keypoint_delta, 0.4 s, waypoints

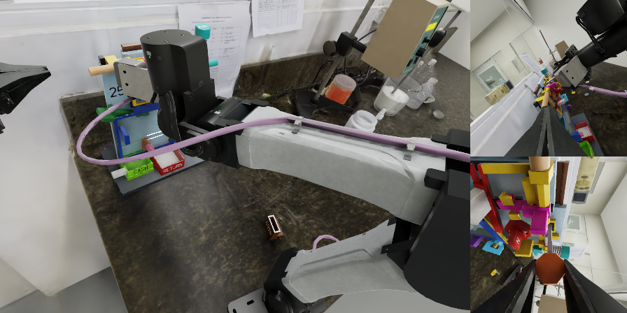R -49 272 443, -13 18 97, -11 -98 17, 30. L -229 254 332, 78 -14 61, 59 48 -65, 0. Camera 597, 15 74 66, 98 -20 0

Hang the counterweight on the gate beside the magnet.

R499520497496429512507487495 L500500500500500500500500500
